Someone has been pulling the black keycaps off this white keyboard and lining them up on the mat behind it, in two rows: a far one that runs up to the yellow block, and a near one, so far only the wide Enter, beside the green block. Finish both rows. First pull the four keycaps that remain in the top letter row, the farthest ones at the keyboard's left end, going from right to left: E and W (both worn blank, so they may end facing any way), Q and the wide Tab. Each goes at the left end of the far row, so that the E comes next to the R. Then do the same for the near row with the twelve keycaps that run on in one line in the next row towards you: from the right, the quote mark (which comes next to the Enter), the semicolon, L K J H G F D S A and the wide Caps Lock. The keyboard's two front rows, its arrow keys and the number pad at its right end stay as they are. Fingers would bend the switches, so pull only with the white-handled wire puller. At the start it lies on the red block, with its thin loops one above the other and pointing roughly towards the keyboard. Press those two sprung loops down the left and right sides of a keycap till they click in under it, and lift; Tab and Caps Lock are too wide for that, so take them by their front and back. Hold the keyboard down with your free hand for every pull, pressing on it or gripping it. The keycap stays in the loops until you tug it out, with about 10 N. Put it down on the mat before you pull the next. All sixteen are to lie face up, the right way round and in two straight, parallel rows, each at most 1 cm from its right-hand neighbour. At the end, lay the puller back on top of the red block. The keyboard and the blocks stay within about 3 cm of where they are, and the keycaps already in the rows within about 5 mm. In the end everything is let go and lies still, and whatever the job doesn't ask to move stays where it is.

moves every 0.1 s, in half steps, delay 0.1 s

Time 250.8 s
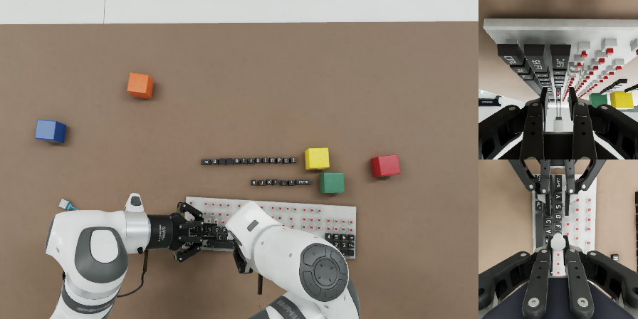C584 R496693225465594502506500600015e592582146 L485707225582557495506500600028e408584150

R503516500 L504514505
R504520499 L502514506
R504526499 L504512507
R507530499 L503510510
R509528498 L503512510
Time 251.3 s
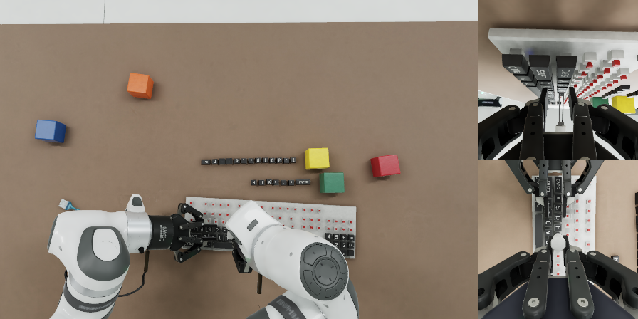C584 R496694226464593502506501600015e591582146 L485710224582557494506502600028e409584152

R507522499 L504516512506502501500
R506512498 L503514510507504499500
R507506496 L502512512507504499500
R507506496 L500512510506504501500
R507506496 L500514510506502501500
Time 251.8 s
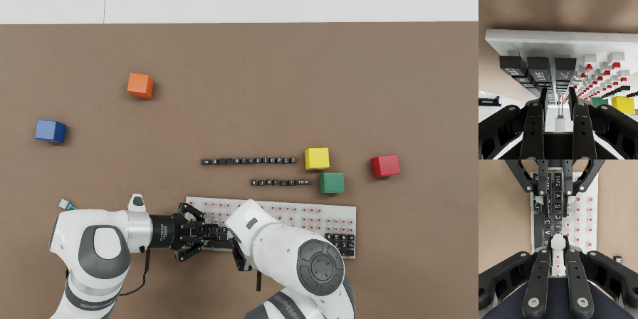C584 R496696226465594501506501600015e590583147 L485710225582557494506502600028e409584153

R507506496 L499514508506502501500
R507506496 L499514508506502501500
R507506496 L499514508506502501500
R509506498 L499514506
R509506498 L498514504
R509506498 L497514503
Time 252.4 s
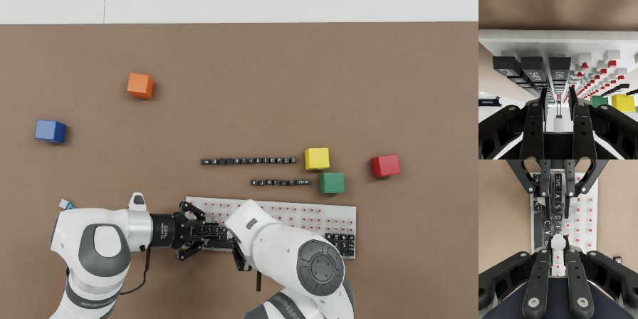C584 R496696226464593502506501600015e590583147 L485710225582556494507500600028e409585154

R509506498 L497514503
R509506498 L497514503
R509506498 L497514503
R507500496 L497514503
R507496496 L497514503
R507496496 L497514503
R507496496 L497514503
R507496496 L496514501
R507496496 L496514501
R507496496 L496514501
R507496496 L496514501
R506496498 L496514501
R506496498 L496514501
R503496497 L496514501
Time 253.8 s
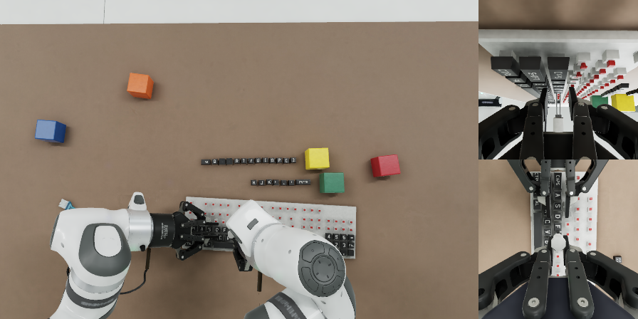C584 R496696226464593502507500600015e590583147 L485710226582556494507500600028e409585154

R503496497 L496514501
R503496497 L496514501
R502496499 L496514501
R502496499 L496514501
R500496500 L496514501
R500496500 L496514501
R500496500 L496514501
